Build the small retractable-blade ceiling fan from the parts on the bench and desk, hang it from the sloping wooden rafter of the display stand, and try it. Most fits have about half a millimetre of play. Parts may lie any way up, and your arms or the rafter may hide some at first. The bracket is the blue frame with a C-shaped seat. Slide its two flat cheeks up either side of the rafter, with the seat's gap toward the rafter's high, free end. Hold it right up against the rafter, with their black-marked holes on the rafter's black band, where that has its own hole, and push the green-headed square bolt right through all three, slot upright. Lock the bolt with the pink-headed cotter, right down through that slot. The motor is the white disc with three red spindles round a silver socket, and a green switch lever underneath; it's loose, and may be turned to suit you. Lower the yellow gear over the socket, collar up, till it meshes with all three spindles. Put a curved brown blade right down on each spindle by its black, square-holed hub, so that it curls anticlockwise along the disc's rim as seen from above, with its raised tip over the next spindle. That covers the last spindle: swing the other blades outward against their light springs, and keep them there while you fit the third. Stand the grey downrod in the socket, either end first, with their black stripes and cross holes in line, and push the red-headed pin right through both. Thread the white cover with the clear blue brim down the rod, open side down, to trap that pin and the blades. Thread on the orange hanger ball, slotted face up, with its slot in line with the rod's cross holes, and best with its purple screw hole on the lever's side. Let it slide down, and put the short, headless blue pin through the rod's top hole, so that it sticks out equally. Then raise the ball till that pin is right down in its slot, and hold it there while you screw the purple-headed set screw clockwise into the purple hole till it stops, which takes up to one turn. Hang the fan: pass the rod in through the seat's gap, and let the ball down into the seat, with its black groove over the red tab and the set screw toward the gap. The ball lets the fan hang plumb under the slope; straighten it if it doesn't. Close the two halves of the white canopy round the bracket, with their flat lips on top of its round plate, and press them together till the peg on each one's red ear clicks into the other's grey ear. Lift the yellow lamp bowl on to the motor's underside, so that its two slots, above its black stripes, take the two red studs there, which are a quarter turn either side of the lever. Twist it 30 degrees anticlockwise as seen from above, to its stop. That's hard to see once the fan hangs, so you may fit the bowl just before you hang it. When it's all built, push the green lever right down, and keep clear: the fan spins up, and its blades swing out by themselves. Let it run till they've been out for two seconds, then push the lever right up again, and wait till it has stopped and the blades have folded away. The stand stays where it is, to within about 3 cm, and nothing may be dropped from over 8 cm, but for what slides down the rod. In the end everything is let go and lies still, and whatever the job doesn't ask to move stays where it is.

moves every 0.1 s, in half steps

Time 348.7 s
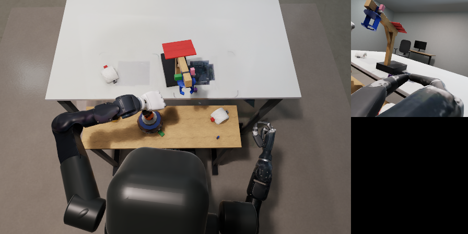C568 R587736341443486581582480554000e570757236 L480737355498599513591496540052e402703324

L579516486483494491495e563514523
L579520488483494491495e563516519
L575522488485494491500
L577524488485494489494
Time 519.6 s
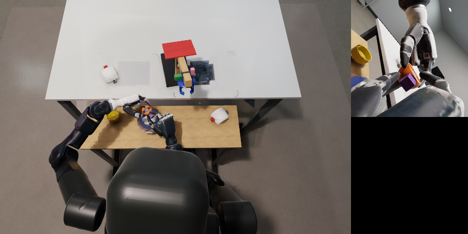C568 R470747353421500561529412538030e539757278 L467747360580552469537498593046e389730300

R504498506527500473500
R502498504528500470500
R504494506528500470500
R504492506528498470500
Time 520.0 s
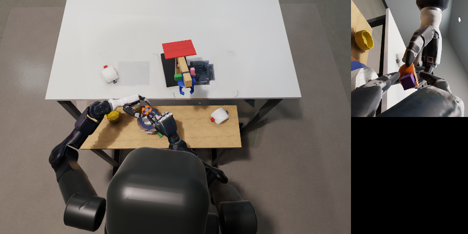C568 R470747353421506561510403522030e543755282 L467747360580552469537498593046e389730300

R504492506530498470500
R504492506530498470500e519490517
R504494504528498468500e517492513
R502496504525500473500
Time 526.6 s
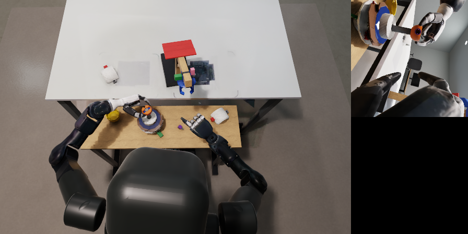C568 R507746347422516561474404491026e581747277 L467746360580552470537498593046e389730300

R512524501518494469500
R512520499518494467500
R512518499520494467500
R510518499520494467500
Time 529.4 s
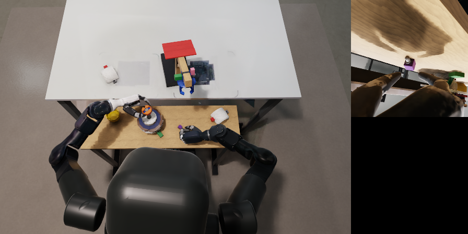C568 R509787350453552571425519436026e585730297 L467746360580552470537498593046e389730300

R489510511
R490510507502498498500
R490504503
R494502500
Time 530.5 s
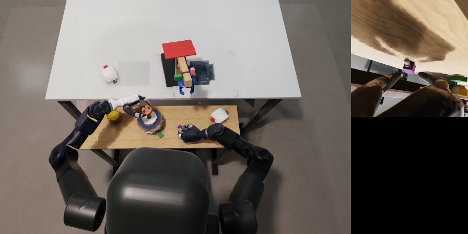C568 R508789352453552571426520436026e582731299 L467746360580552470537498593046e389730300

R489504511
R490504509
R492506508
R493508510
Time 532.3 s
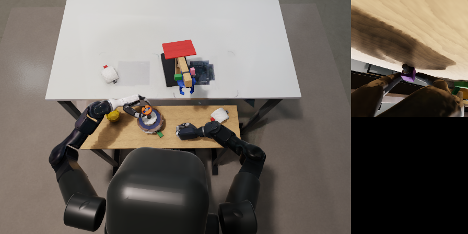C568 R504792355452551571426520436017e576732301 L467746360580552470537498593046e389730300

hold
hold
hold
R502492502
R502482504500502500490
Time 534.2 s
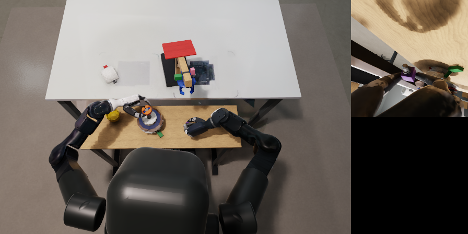C568 R514775354443556560450534420017e586715308 L467746360580552470537498593046e389730300

R544468504511470479490e510426532
R538472504511470481490e502426534
R534470508513468481490
R527474511513468481490
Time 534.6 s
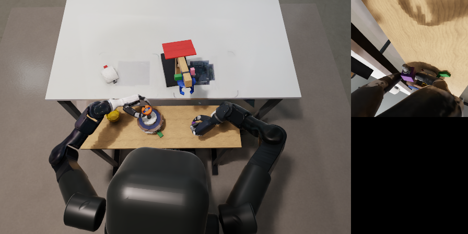C568 R522772353438560550474545414017e586704313 L467746360580552470537498593046e389730300

R522486503511468479490
R516496499509470481490e476450531
R510498499509470481490e468448534
R502498506511468481490
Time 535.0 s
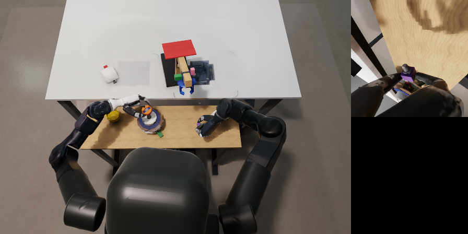C568 R527773352438567541498551414017e583696317 L467746360580552470537498593046e389730300

R490498507513466483490
R488512497509466481490
R488520493507466482490e444474531
R482526493507466482490e434476534
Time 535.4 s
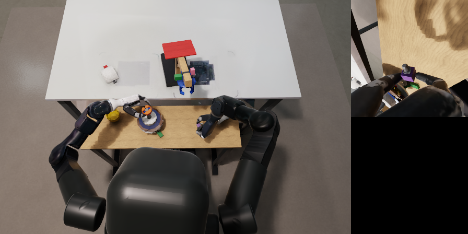C568 R527776351439573532523554419017e575693322 L467746360580552470537498593046e389730300

R472524501511466481490
R462528502511466483490
R466534494507470486490
R472530492503478490490e435498519
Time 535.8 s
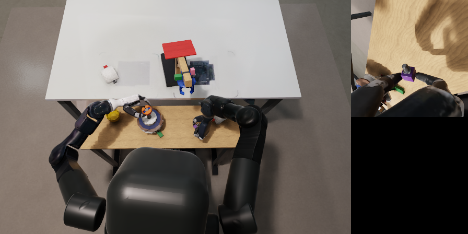C568 R523782350442578525544555429017e565693326 L467746360580552470537498593046e389730300

R478526493502486494490e443494515
R484518499502488494490
R482516499502490498490
R490518495500492498490
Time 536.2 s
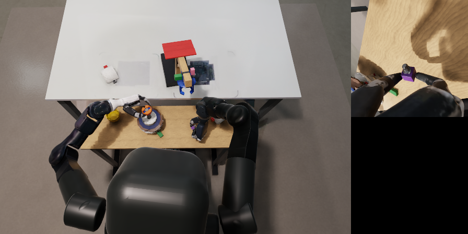C568 R521785351443579522550555433017e557692328 L467746360580552470537498593046e389730300

R494518494500494498490e462496506
R496520492500494496490e460496506
R490516497502492496490
R484506501502494500490
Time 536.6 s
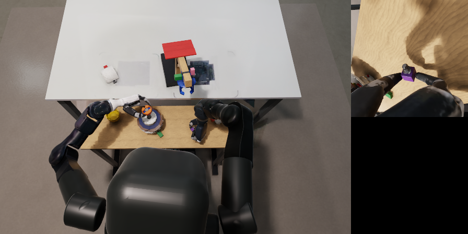C568 R520789350444580521553554434017e553693328 L467746360580552470537498593046e389730300

R494506498
R498504498
R500504498
R502502496
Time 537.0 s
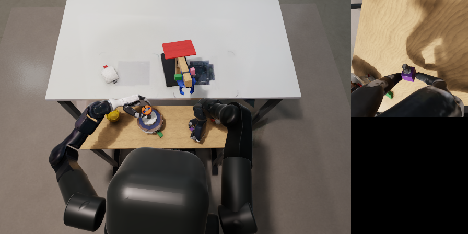C568 R520789350444580521554554435017e552693328 L467746360580552470537498593046e389730300

R502502496
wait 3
R500508498
R500514498
R498512498
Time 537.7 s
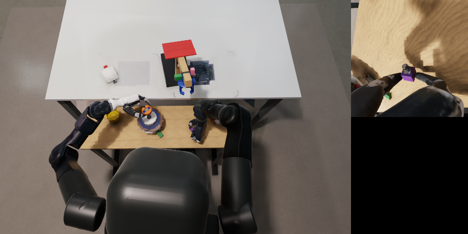C568 R520790350444580521554554435017e552694328 L467746360580552470537498593046e389730300

R498510496
R498510498
R498508500
R498504500
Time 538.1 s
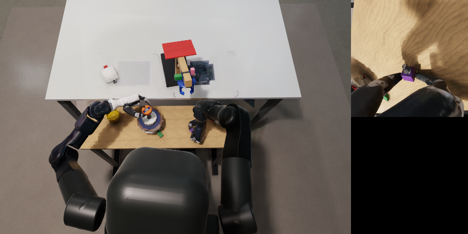C568 R520792349444581520554554435017e551696328 L467746360580552470537498593046e389730300

hold
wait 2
R500500500500500500520
R500500500500500500520
R500500500500500500510
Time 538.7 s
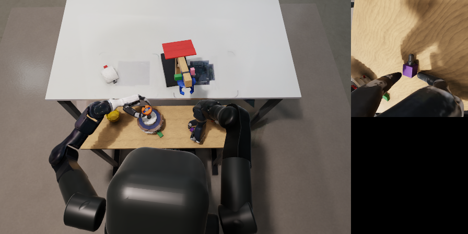C568 R520792349444580520554554435024e551696328 L467746360580552470537498593046e389730300

hold
hold
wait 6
R508490496
R516478493
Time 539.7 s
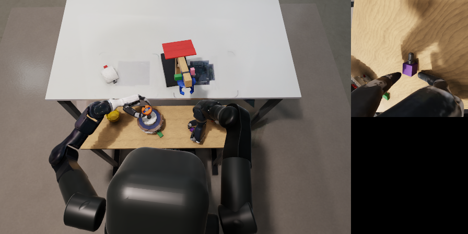C568 R519791348444580519554554435025e552695328 L467746360580552470537498593046e389730300

R524468493
R528462501
R530458506
R528458505
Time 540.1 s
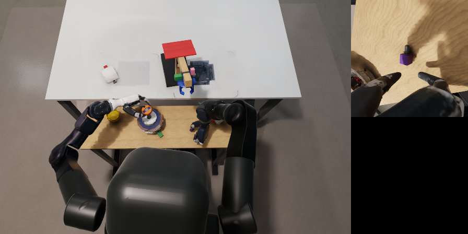C568 R523786345443580518555553435026e556689328 L467746360580552470537498593046e389730300

R518470507
R511484509
R505492510
R502494506
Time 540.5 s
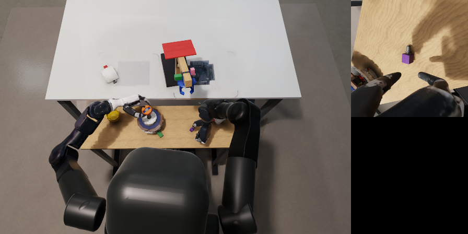C568 R525784346444580519554553435026e557686328 L467746360580552470537498593046e389730300

R500494506
R500494506
R502496504
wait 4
R494496500502514508500
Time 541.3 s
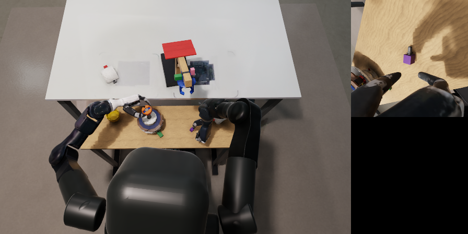C568 R525783347444580521553554435026e558686328 L467746360580552470537498593046e389730300

R490494501505528514500
R492490496505534518500
R494488494505534518500
R496488492503534518500
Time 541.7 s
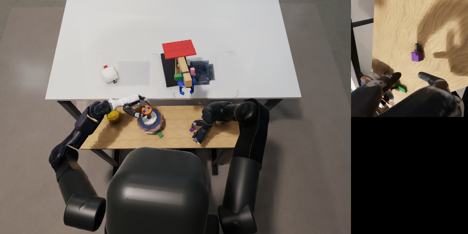C568 R522781347441572537531563429026e565684327 L467746360580552470537498593046e389730300

R496490492503536518500
R498492492503536518500
R497494490503534518500
R497494490503536518500
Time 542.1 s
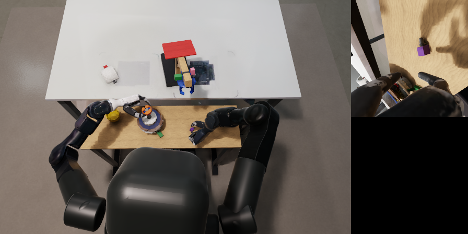C568 R520778347444563554505568427026e572684324 L467746360580552470537498593046e389730300

R497496488503536518500
R497496488503534520500
R497498488503534520500
R497500488503536518500
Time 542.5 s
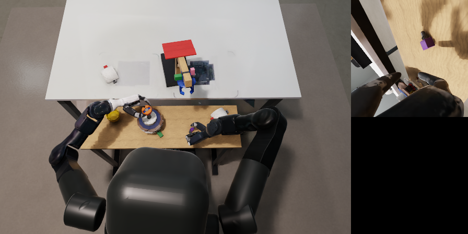C568 R518776347452552570479571432026e579687321 L467746360580552470537498593046e389730300

R497502488503536518500
R495504486501534518500
R495506484501534518500
R495506484501534518500
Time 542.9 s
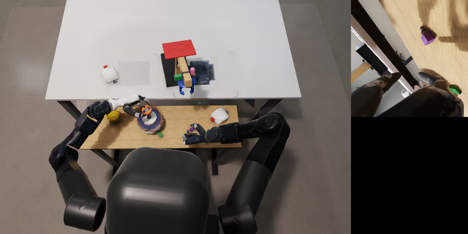C568 R517775348464544583455569444026e583692318 L467746360580552470537498593046e389730300

R493506484501534518500
R495508486501534518500
R493510484501532520500
R493512482501534520500
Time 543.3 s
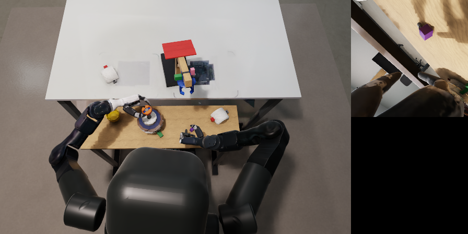C568 R516774348480536591435565461026e586700314 L467746360580552470537498593046e389730300

R493512482501534520500e495550486
R489514481501532520500e489552489
R483512483501532520500
R483514483501532520500
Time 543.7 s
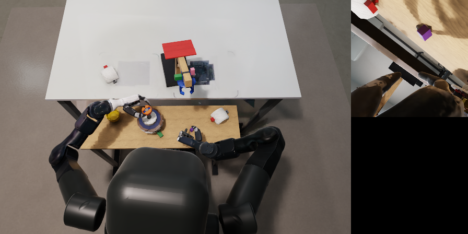C568 R517774348500530595420558482026e585709311 L467746360580552470537498593046e389730300

R483514483501532522500
R483518481499532522500
R483520481499532522500
R483520483501532520500
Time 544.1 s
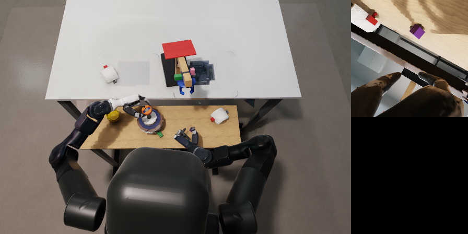C568 R516775347518527595412547504026e581720307 L467746360580552469537498593046e389730300

R483520485501534520500
R483520485501534522500
R481520485503532522500
R483522485501532522500e465578448
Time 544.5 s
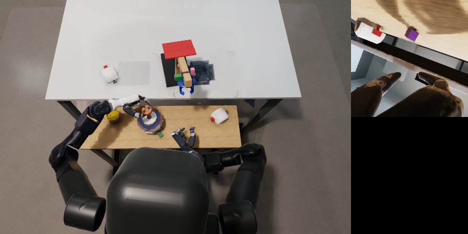C568 R514776347537526589410534527026e575732302 L467746360580552469537498593046e389730300

R483522485501534522500e463580440
R489530481499534520500
R487534479499534520500
R485526487501534522500e446568435
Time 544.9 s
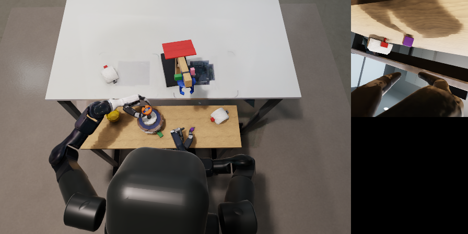C568 R514778347554527580416521550026e568743293 L467746360580552469537498593046e389730300

R483524489503534522500e442566429
R487536479499532520500
R487538479497532520500
R487522487499522516500e453538446
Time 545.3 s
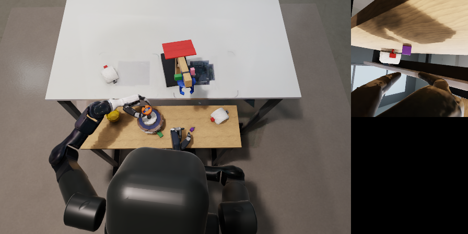C568 R514781347566532568427510567026e559752284 L467746360580552469537498593046e389730300

R487516491501520514500e451536443
R491528486499524516500
R491530484497520514500
R489514491498510508500e466516468
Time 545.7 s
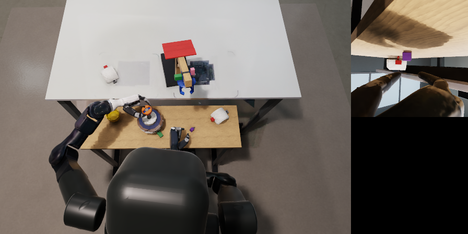C568 R513783346572536559436503577026e551757277 L467746360580552469537498593046e389730300

R494506494e481512475
R493510490
R494508492
R496506496
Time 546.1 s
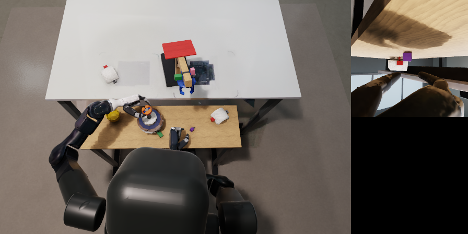C568 R513784346573537558437503577026e549758275 L467746360580552469537498593046e389730300

R498504498
hold
hold
hold
R502508502502514508500
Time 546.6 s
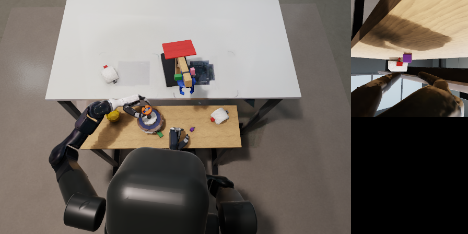C568 R513785346573537557438502578026e548758274 L467746360580552469537498593046e389730300

R506516504505528516500
R506516504503524512500e452510470
R504512504500510506500e468510470
R504516500498504504500
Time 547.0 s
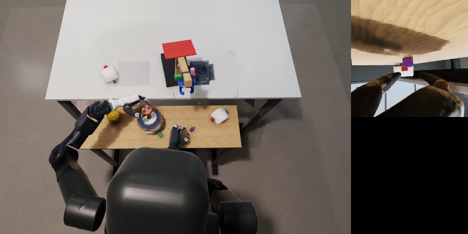C568 R515787347577541549447496585026e542759271 L467746360580552469537498593046e389730300

R508514500498504502500
R512508505500506502500
R512506507
R508506508502502504500e493502490
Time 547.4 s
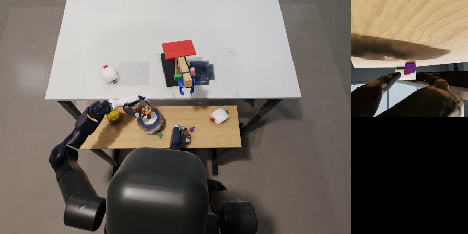C568 R517789348577542547449496586026e542760270 L467746360580552469537498593046e389730300

R506502506e493502490
R502502498
hold
hold
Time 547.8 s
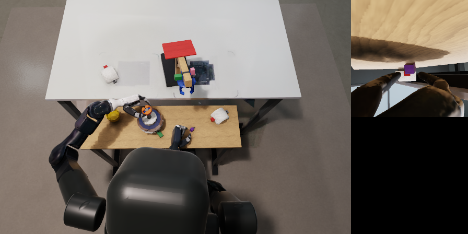C568 R517789348577543547450495586026e541760269 L467746360580552469537498593046e389730300

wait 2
R510504503
R518508507500500498500
R518508505
R517504509
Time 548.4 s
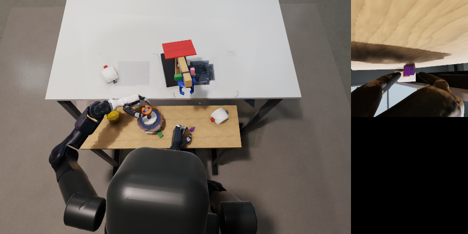C568 R518790349577543548449495586026e542760269 L467746360580552469537498593046e389730300

R515502513
R513500509
R511500509
R513502509
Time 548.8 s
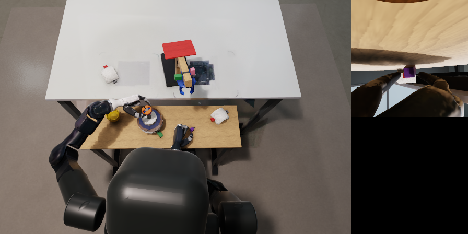C568 R520791350577543547449495586026e543760269 L467746360580552469537498593046e389730300

R515504511
R517504511
R513502509
R506498506
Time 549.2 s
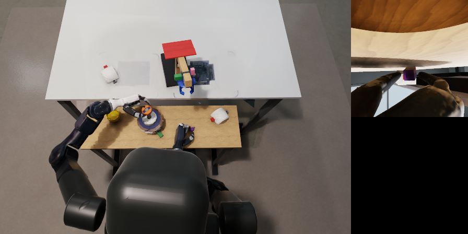C568 R522792351577543547450496586026e544760270 L467746360580552469537498593046e389730300

R504498504
R504498504
R502498504
R502498504
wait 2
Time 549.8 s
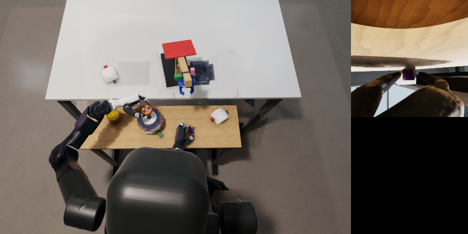C568 R522791351577542547450495586026e544760270 L467746360580552469537498593046e389730300

hold
hold
R500500500500500500470
R500500500500500500470
R500500500500500500489
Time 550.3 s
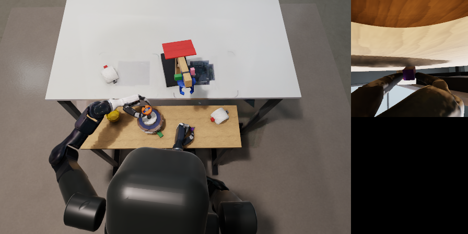C568 R522791351577542547450495586016e544760270 L467746360580552469537498593046e389730300

R500500500500500500489
R500500500500500500489
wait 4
R502492498
R502484494
R502478494
R502476496
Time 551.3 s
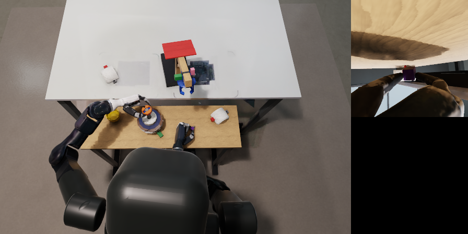C568 R522788351577543548450495586016e545760270 L467746360580552469537498593046e389730300

R502486498
R502496498e496502492
hold
R500502496
